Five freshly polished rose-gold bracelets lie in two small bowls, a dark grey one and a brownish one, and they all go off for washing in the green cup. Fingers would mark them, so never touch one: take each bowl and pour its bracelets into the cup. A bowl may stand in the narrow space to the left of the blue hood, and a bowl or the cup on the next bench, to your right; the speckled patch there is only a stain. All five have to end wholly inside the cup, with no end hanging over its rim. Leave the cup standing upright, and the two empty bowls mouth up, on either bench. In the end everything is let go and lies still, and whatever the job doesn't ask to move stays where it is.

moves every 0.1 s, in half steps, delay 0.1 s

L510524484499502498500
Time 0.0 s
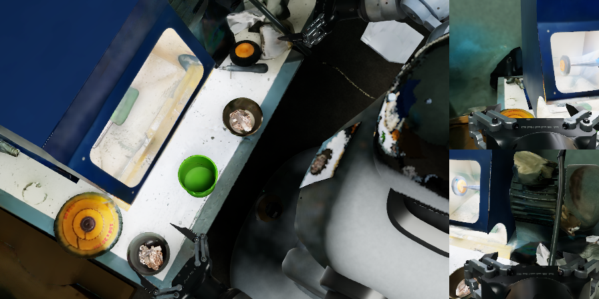C576 R529751384421559516523504597104e652713310 L462756268422526557559500580104e591698178

L518548469
L518554466496502495500e469478455
L519556467498504494500e460480447
L522558470499506496500
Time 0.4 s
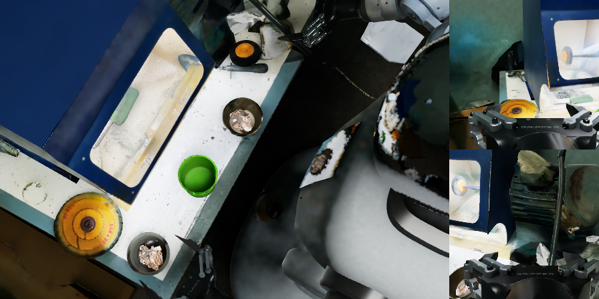C576 R529751384421559516523504597104e652713310 L465764262424527559561499579104e589695173

L523570462496504495500
L515570466496504495500
L509568474498504494500e472510482
L503552482497504497500e474512485
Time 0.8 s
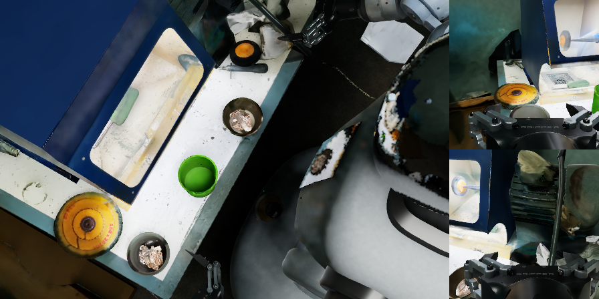C576 R529751384421559516523504597104e652713310 L468777256427531561563498577104e585695170

L501544492497504497500
L497538497499504496500
L494532500
L494526500497502497500
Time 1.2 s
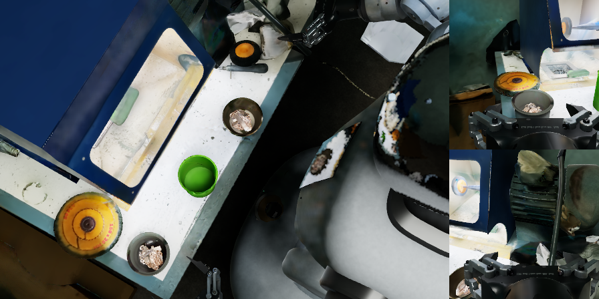C576 R529751384421559516523504597104e652713310 L468785254428533562565498576104e581698168

L498516501
L497510505
L495512507499502498500
L494514508499504498500
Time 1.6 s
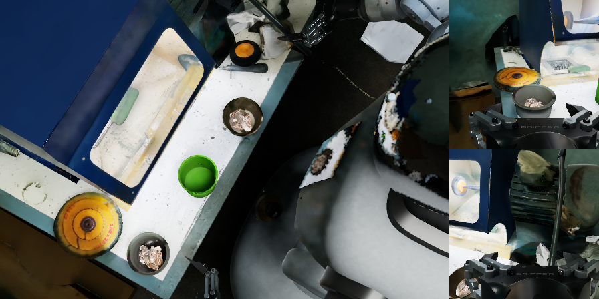C576 R529751384421559516523504597104e652713310 L467788254429535562565498576104e579701168

L494512508499504498500
L492514507499504496500
L495508507
L497502503
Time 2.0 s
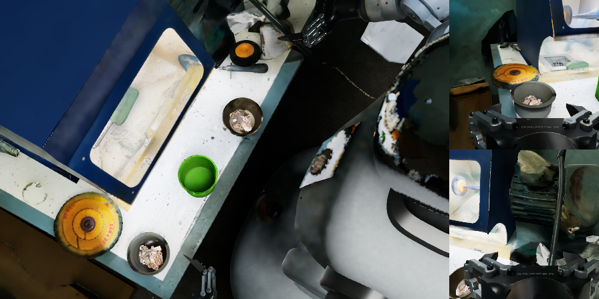C576 R529751384421559516523504597104e652713310 L466790256432536563567498574104e577703168

hold
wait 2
L485516516
L470530529
L477520522
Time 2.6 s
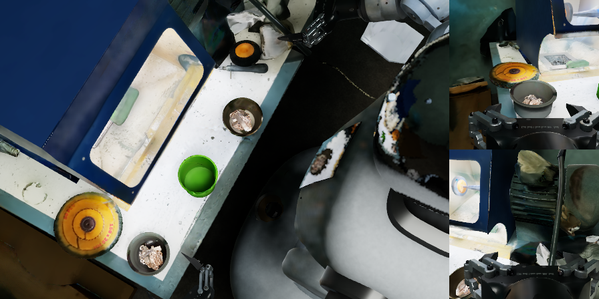C576 R529751384421559516523504597104e652713310 L463793259432537564567497574104e575706169

L482518519
L479524518
L477520520
L482516516
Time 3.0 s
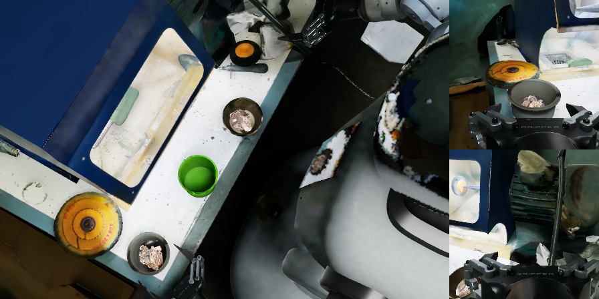C576 R529751384421559516523504597104e652713310 L459797262432536564568497574104e572713171

L485514513
L488512510
L489510509
L494508505
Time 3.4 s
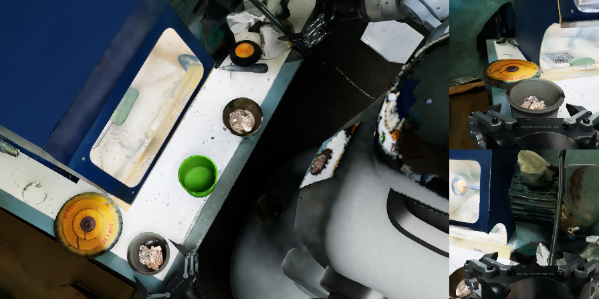C576 R529751384421559516523504597104e652713310 L457799265432536564568497574104e570716173

L494506505
L492508507
L489508509
L494506505498498501460
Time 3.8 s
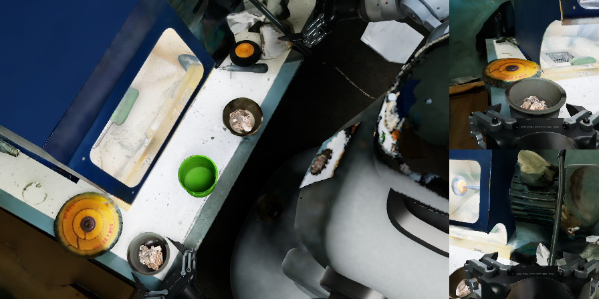C576 R529751384421559516523504597104e652713310 L455801266432536564567497574104e569718174

L498502501498498501460
L501502502500500500460
L500500500500500500460
L500500500500500500460
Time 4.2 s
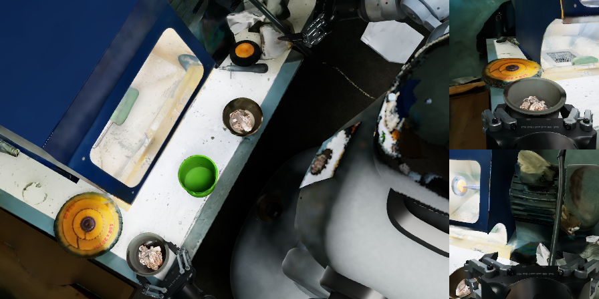C576 R529751384421559516523504597104e652713310 L455801266431536563567498574080e568719175

L500500500500500500460
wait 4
L505466503501508502490
L512430508501518502490
L529406525503520503490
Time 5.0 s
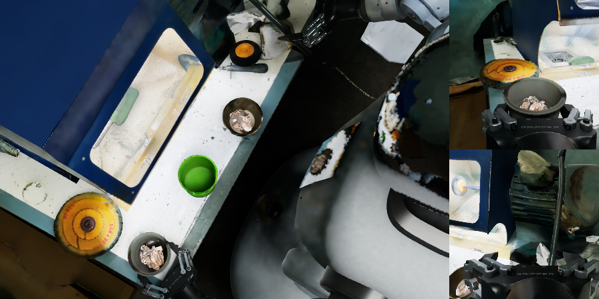C576 R529751384421559516523504597104e652713310 L457796267436537567571497570080e568715172

L548402540503520503490
L568412555504520502490
L568416557503520503490
L562436557504520502490
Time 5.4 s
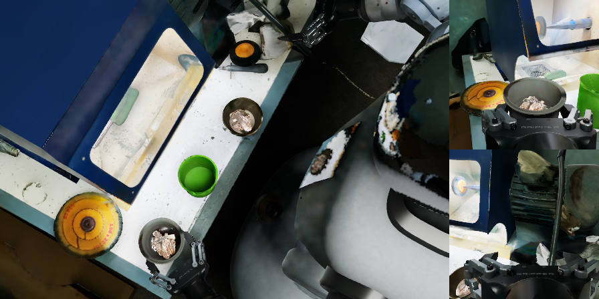C576 R529751384421559516523504597104e652713310 L468779276445536575580498560080e568707165

L553450555504522502490
L549462550503520503490
L532472534503512503490
L533480538503514500490
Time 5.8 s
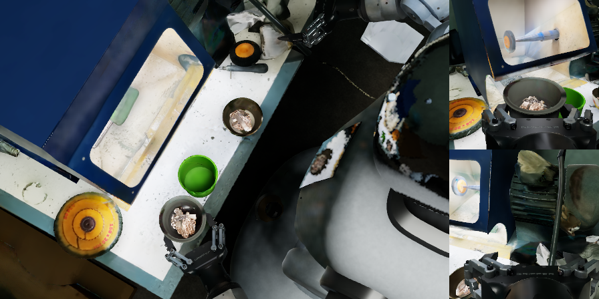C576 R529751384421559516523504597104e652713310 L477772285454534582587498549080e566704162

L542482548503520500490
L547474560505522503490
L528480539503514503490
L527486540505512496490
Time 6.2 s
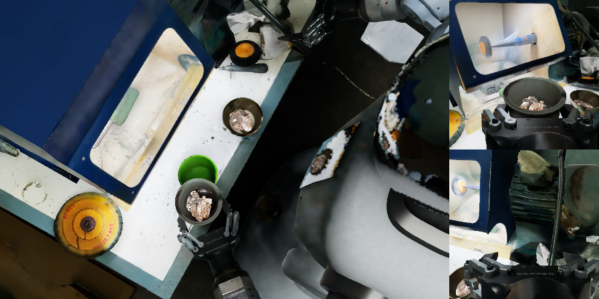C576 R529751384421559516523504597104e652713310 L485770294465533588592497538080e563706162

L537488552508514491490
L531488545509512492490
L524492537510506484490
L526496539511504470490
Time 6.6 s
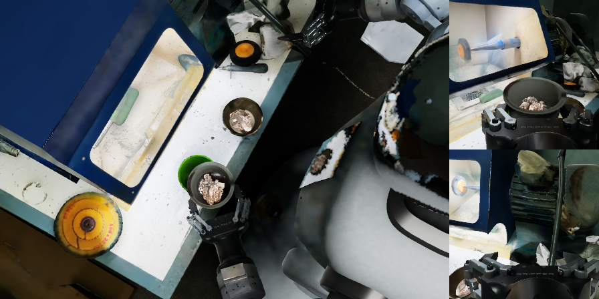C576 R529751384421559516523504597104e652713310 L491770302474532591594487531080e560710164

L528494542512504465490
L522494534512504468490
L513494521507502481490
L509496519506500482490
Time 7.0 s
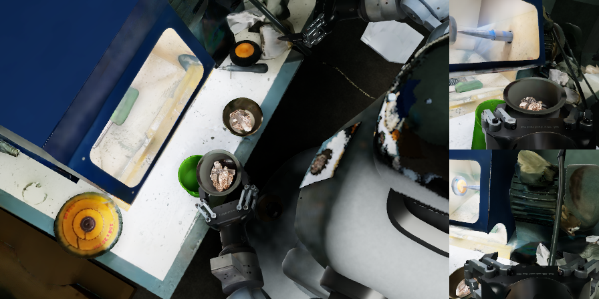C576 R529751384421559516523504597104e652713310 L497770309483530594590465527080e559715167

L513496521507500475490
L510494518506502479490
L507496515506502479490
L507494515507500478490
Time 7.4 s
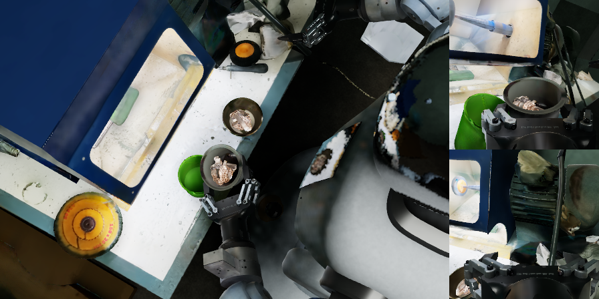C576 R529751384421559516523504597104e652713310 L501770312489529595582449525080e559718169

L507496515506500479490
L507496515505500475490
L507494515505500472490
L504494510504500478490
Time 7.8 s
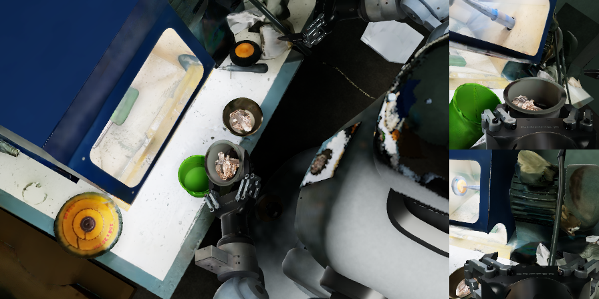C576 R529751384421559516523504597104e652713310 L504770315494528596571433524080e559721172

L498494507503498492490
L495496504
L498496501
hold
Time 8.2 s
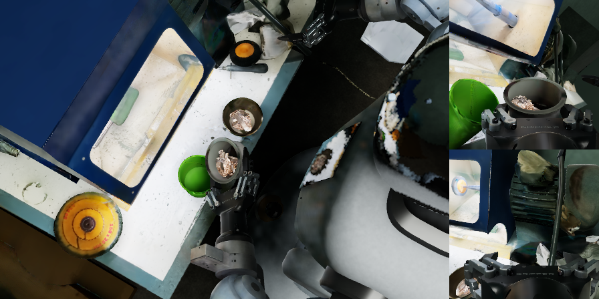C576 R529751384421559516523504597104e652713310 L504770316495527596568430524080e559722173

L500496500
L498496501
L498496501
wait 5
L500496500503496485490
L498496501502492469490
L496498498501490465490
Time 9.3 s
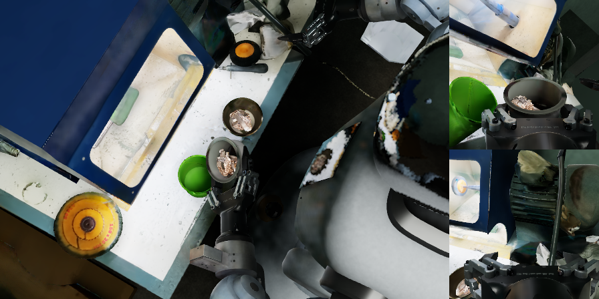C576 R529751384421559516523504597104e652713310 L504769316495526596559423524080e560722174

L496498498502490466490e495498497
L493500498502490466490e482498489
L496504498501492465490
L493506498501492465490
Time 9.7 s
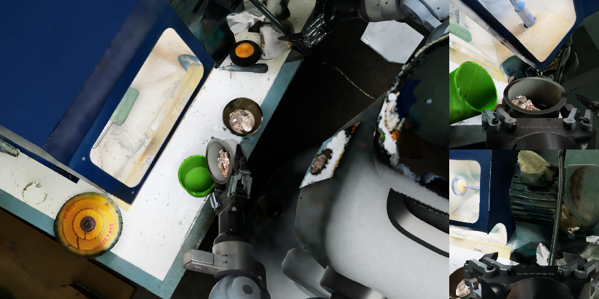C576 R529751384421559516523504597104e652713310 L504767316495526597535410526080e560723175

L487506498502490466490e485502495
L486508499502490469490e470498484
L493512498499494472490
L493508498501494470490
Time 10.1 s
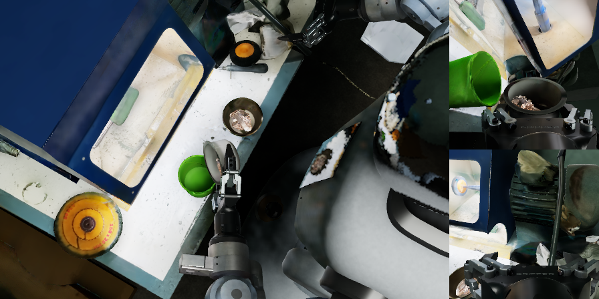C576 R529751384421559516523504597104e652713310 L503767316495525597511404525080e558724174

L487504498502492472490e475498487
L487504498501492473490e459494474
L495506497501496473490
L493500498502496472490
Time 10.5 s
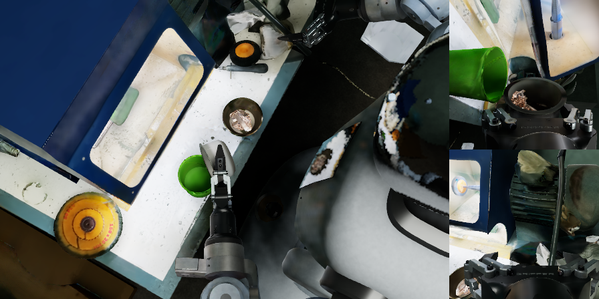C576 R529751384421559516523504597104e652713310 L501766317495524597489403523080e554724173

L489500496501494473490e465494480
L486498496501492473490e450488469
L495502497501496473490
L494498500501496473490
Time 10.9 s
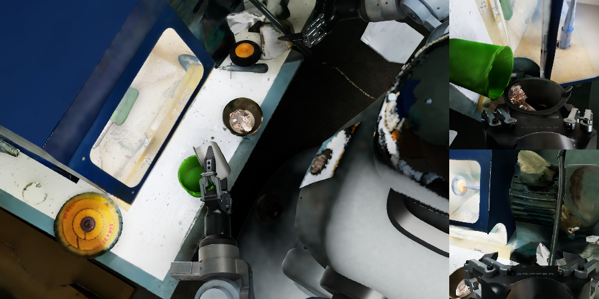C576 R529751384421559516523504597104e652713310 L498764316494524597467408521080e548722170

L489500496501494473490e456488480
L488498495503494473490e448484474
L493502495501496473490
L490508495499496472490
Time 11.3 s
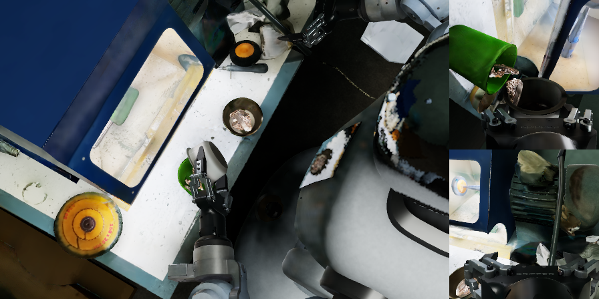C576 R529751384421559516523504597104e652713310 L496762316494523597448416517080e542721167

L489504494501494470490
L492506494500496484490e479492491
L499508496e482492492
L503508497
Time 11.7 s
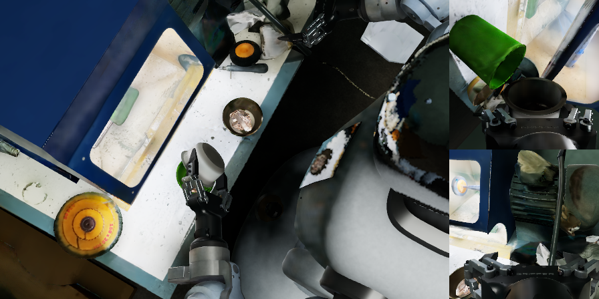C576 R529751384421559516523504597104e652713310 L494761315495523597438423515080e540720166

L502506499
L500504500
L502504499
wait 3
L494496487497502515490
L486490472495502531490
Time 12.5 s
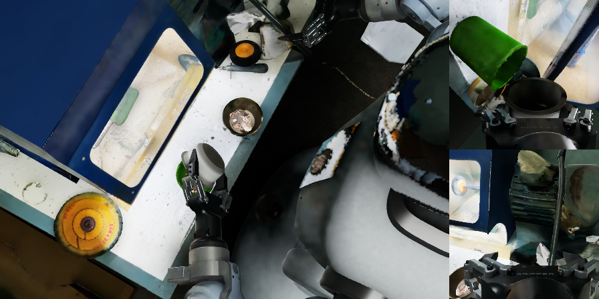C576 R529751384421559516523504597104e652713310 L494763314494524597441421516080e539719165

L483484465496502535490
L484484463496504535490e480456465
L481488463495504536490e471452464
L483490465493504538490
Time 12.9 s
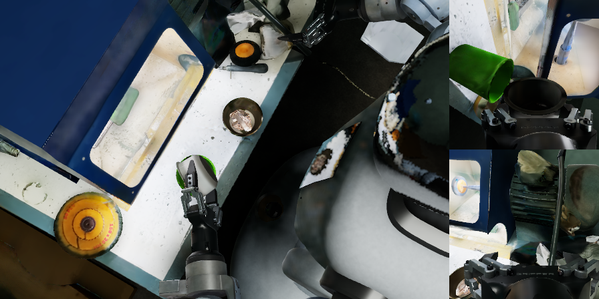C576 R529751384421559516523504597104e652713310 L490761307490525596465409521080e538712159

L483494465495504536490
L480496465493504535490
L477502464492502536490e483460478
L478504466492504536490e483464480
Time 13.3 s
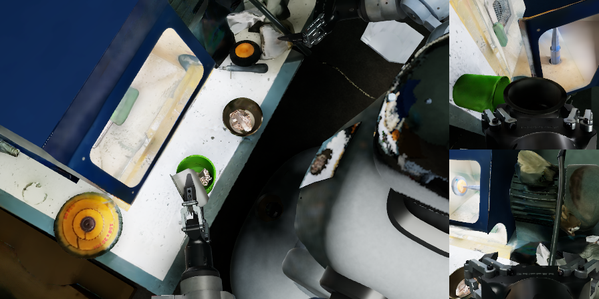C576 R529751384421559516523504597104e652713310 L485762299485527595492404526080e536705155

L483512468493506535490
L478516469493504535490
L477526470490502535490
L478528474490504535490
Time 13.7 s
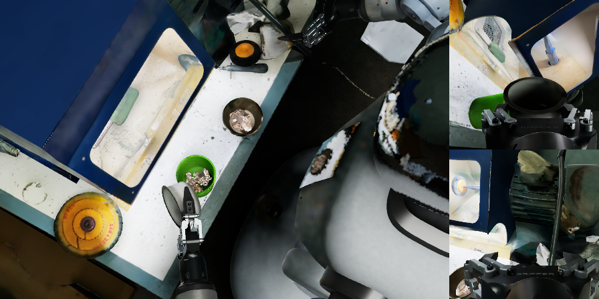C576 R529751384421559516523504597104e652713310 L481766293482528594519407531080e534700153

L480532477490504535490
L482534479489504536490
L484532482489506533490
L484532485489506533490
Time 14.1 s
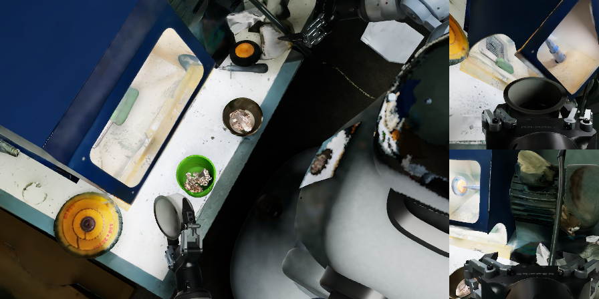C576 R529751384421559516523504597104e652713310 L477774288478530593543418537080e534700152

L483532486489506536490
L484532487490506535490
L485532489489506533490
L487532491488504535490
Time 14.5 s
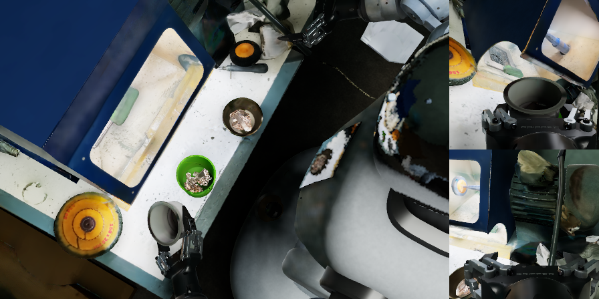C576 R529751384421559516523504597104e652713310 L473781285474532591565436541080e533702153

L488528492488504535490
L491528492488506532490
L489526494486506533490
L488526495486506533490
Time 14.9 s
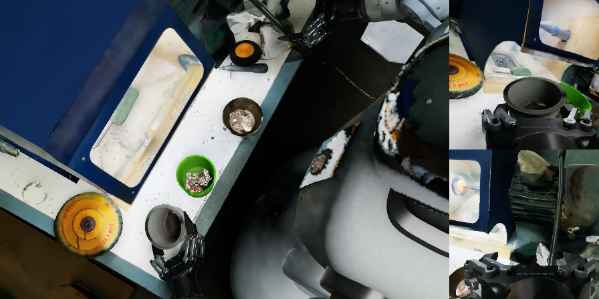C576 R529751384421559516523504597104e652713310 L470787283470534589581459543080e533704154

L490524495488506532490
L489522494486506533490
L492522497486508533490
L493520498486508533490e512514508
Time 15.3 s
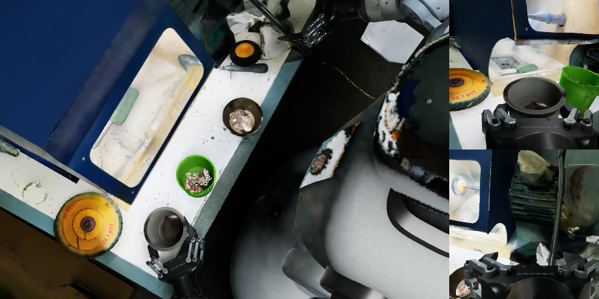C576 R529751384421559516523504597104e652713310 L467792281467536587590485540080e534706155

L492522497490500522490e520518511
L492520497495494510490
L494516500497494505490
L496512501500494503490
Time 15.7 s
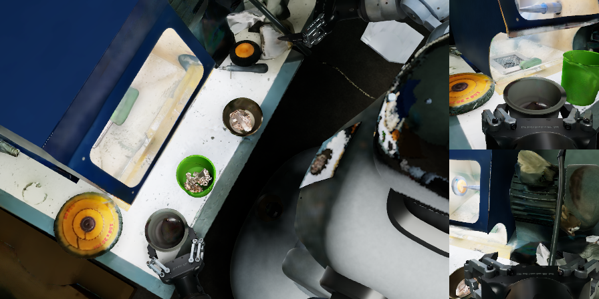C576 R529751384421559516523504597104e652713310 L466796280462537585591497542080e537709157

L497512500501492502490
L496514498501492502490
L497510500
L497510500500494500490
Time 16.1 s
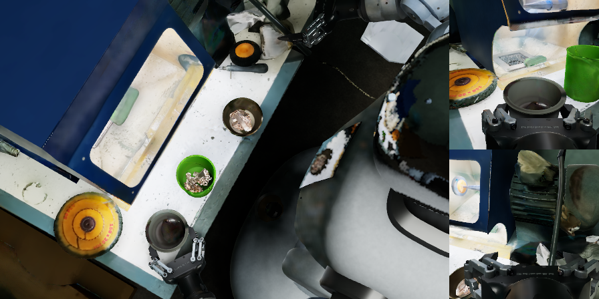C576 R529751384421559516523504597104e652713310 L466799280458537583589497546080e539711159

L496510501500490500490
L500506503500494500490
hold
hold
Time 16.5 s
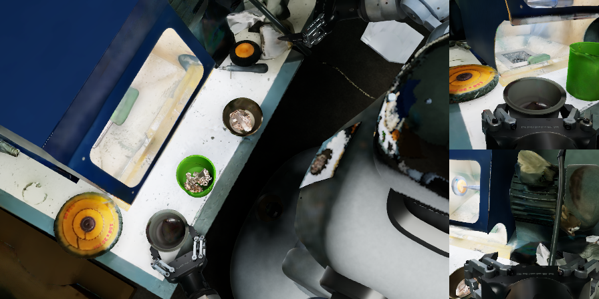C576 R529751384421559516523504597104e652713310 L466801280455537581587497549080e541713160

hold
hold
L499500498500500500524
L500500500500500500524
L500500500500500500521
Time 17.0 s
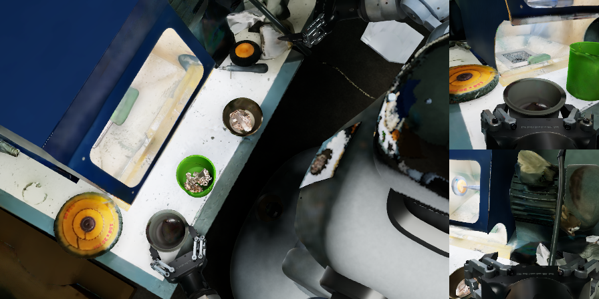C576 R529751384421559516523504597104e652713310 L466801280455537581587497549097e541713160

L500500500500500500507
hold
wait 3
L510472481
L520446462
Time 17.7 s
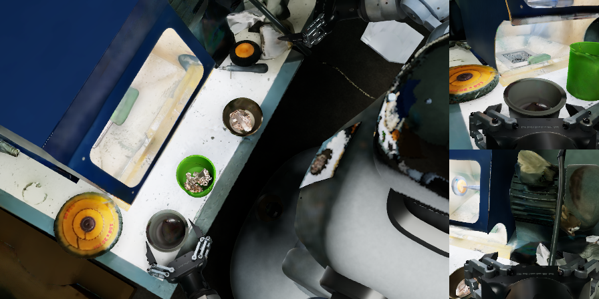C576 R529751384421559516523504597104e652713310 L466799278455537581587498549103e541709158

L532426448
L538420443
L535428449
L532438457
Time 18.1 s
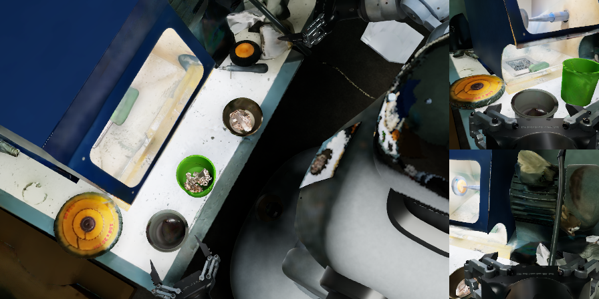C576 R529751384421559516523504597104e652713310 L472784267455537581587498549103e541693150

L519464476
L508490493e509486498
Le510504502
hold
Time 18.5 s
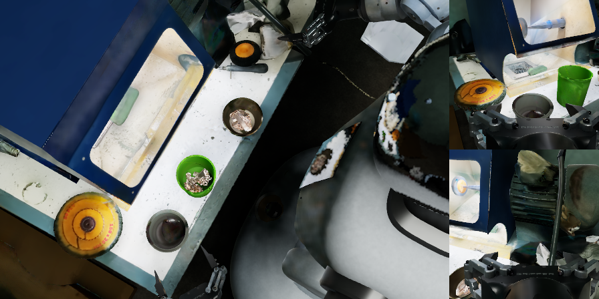C576 R529751384421559516523504597104e652713310 L474780264455537581587498549103e541684147

hold
hold
R502516475501498502500 L500494497500496500500
R505532451501498504500 L496486493500492500500
R506530452e530448482 L498488491500492500500
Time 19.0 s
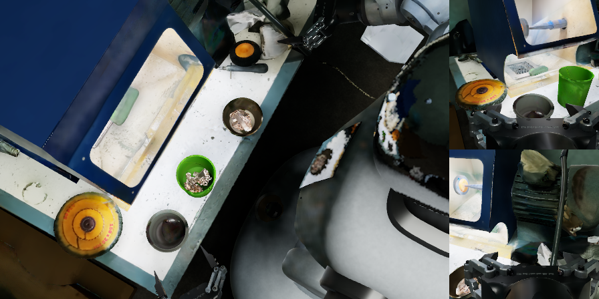C576 R529754379420557516522503598104e653710307 L473778264453537580586498552103e543684147

R505530454500498503500e536440498 L495488491500494500500
R507540441501494504500 L494486490500494500500
R508546435498496504500 L494484490500494500500
R509546440498498504500e523450499 L495486488500494500500
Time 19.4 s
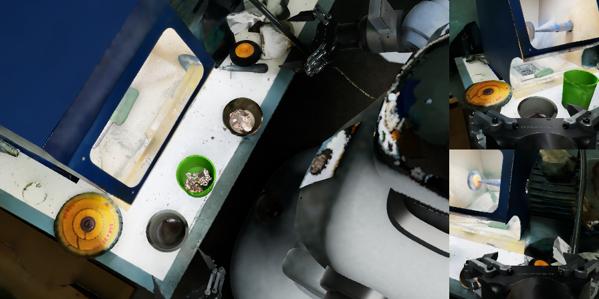C576 R530761369417554515519502598104e658701303 L472776262450537578584498555103e545681147

R505544438500498506500e527448516 L494486487500494500500
R509550434500496503500 L494484487502494499500
R503550436498496504500 L492482488502494499500
R499550440500498506500e511488522 L492484488500494500500
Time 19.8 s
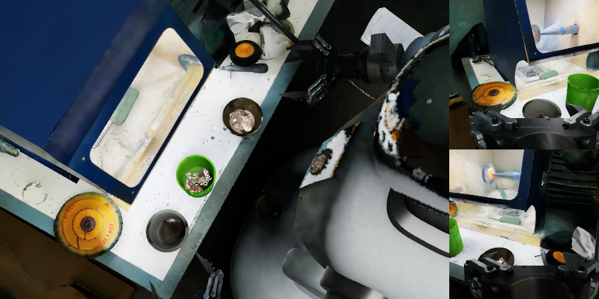C576 R530769357415550514517502599104e661694303 L471773259447537576581497558103e546678147

R498544452500498503500e516488539 L494486490
R495546449500494503500 L496488490500494500500
R489542457501496507500 L496488490
R491536465e499516527 L496488493
